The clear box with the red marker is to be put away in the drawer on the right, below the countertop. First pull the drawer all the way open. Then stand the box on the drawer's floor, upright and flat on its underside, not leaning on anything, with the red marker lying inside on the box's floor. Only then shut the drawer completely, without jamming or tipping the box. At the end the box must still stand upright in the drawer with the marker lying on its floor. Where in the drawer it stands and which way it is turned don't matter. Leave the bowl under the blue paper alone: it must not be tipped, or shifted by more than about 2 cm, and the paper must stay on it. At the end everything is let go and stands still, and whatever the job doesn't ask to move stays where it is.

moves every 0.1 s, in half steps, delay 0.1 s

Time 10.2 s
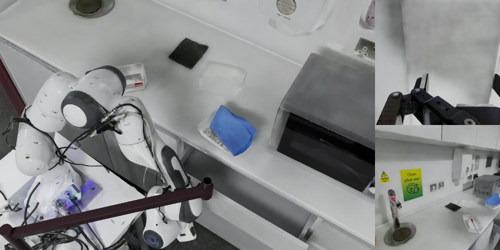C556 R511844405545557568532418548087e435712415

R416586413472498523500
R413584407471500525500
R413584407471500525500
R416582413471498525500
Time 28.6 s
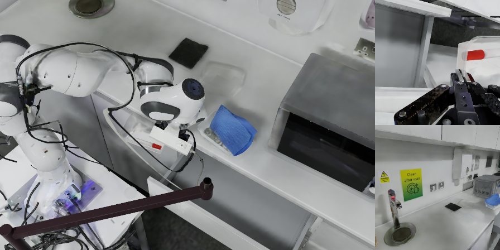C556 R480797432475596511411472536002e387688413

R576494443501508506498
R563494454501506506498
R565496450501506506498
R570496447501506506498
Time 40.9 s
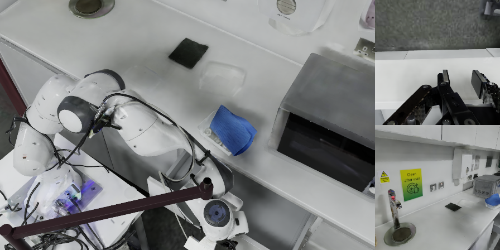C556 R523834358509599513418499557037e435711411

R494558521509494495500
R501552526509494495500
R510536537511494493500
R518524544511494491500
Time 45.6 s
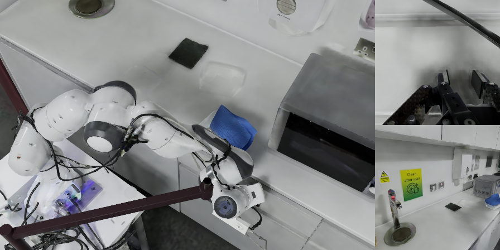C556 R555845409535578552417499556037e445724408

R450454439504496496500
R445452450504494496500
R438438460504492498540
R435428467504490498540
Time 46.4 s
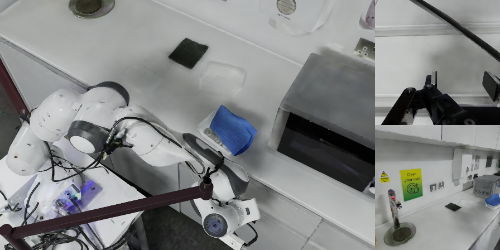C556 R550834391538576552419501559070e439718403

R458480518502490502513
R462488520502488502500
R466490519502490502500
R468488519500490502500
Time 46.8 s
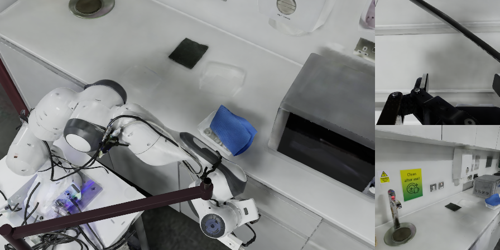C556 R548832391538576552419500559087e437716403

R468486517500490502500
R468486517500490502500
R470486517500490502500
R470486517500490502500
R470486517502490502500
R470486517502490502500
R470486517502490502500
R470486517502490500500
R470486517502492500500
R470486517502492500500
R470486517502492500500
R472484515500492500500
R472484515500492500500
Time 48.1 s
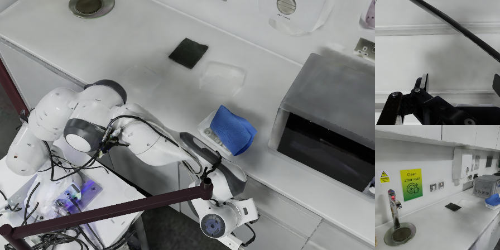C556 R547833391537577552419500558087e437716403

R474484516500492500500
R477488514500492500500
R479490514500492500500
R483492512500492500500
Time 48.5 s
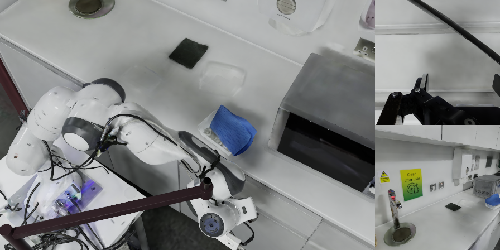C556 R546832392537577553418500558087e436715403

R485492511500494500500
R487494509
R489494509
R489496509
R489496509
R489496509
R489494509
R491494507
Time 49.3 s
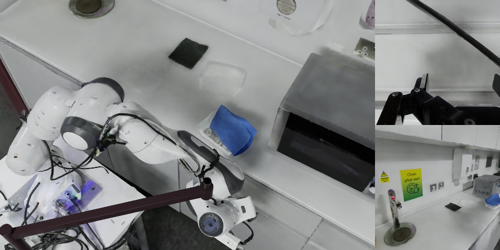C556 R545831392536577553418500557087e436714403

R491494507
R493496505
R493496505
R493496505
R493496505
R493496505
R493496505
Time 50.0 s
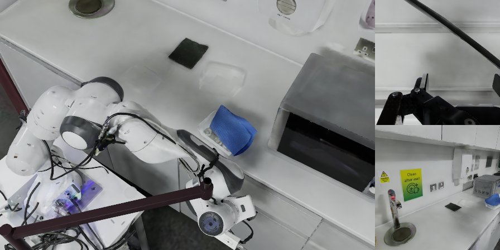C556 R545831393536577553417500556087e435714403

done
